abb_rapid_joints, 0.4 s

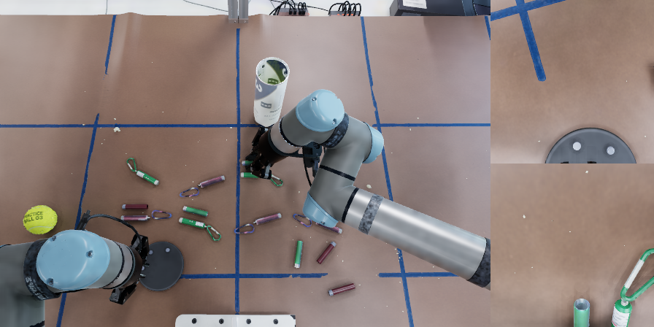R joints 33 -50 71 -46 120 168, 482 -44 16, 2 42 -91, -100 3 0, 25. L joints -13 -103 -118 -95 -98 -156, 218 206 51, 0 0 -100, 96 -28 0, 22. Camera 186 -20 795, 35 -1 -94, -2 -100 1
T_ROB_R: MoveAbsJ [33.4,-50.3,71.3,-46.0,119.6,168.3], vmax, fine, tool0;
T_ROB_R: g_MoveTo 25.1;
T_ROB_L: MoveAbsJ [-12.5,-103.0,-117.9,-94.7,-98.3,-155.9], vmax, fine, tool0;
T_ROB_L: g_MoveTo 22.2;

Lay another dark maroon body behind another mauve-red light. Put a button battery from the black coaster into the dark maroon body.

T_ROB_R: MoveAbsJ [33.4,-50.3,71.2,-46.0,119.6,168.4], vmax, fine, tool0;
T_ROB_R: g_MoveTo 14.9;
T_ROB_L: g_MoveTo 22.7;
